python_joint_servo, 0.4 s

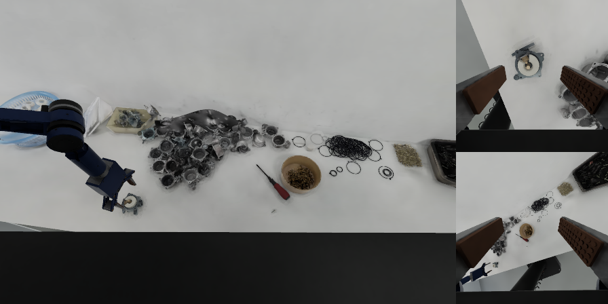R joints 98 -57 -153 -64 -145 -93, 253 -500 504, 57 7 -82, -50 -77 -41, 75. L joints 30 32 -112 108 -57 36, 280 339 78, 0 0 -100, 96 -27 0, 75. Torso joints 179. Base. Head 0 58. Camera 24 3 778, 52 0 -85, 0 -100 0
right.servo_j([1.708, -0.996, -2.674, -1.122, -2.529, -1.629])
right.gripper.move(0.075)
left.servo_j([0.519, 0.557, -1.953, 1.893, -0.989, 0.631])
left.gripper.move(0.075)
torso.move(0.179)
base.move(0.000, 0.000, 0.000)
head.move(0.000, 1.010)

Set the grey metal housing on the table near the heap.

left.servo_j([0.560, 0.573, -1.939, 1.934, -0.966, 0.616])
head.move(0.000, 1.009)
